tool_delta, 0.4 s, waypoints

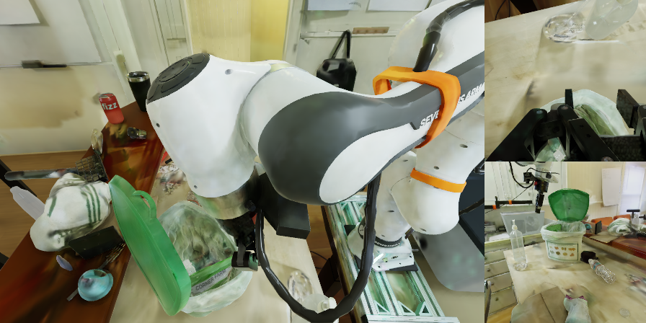R 29 412 197, 27 96 -1, -13 2 -99, 51. Camera 727, 0 68 73, 100 0 0

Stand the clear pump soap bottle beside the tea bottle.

R580533548475549542501
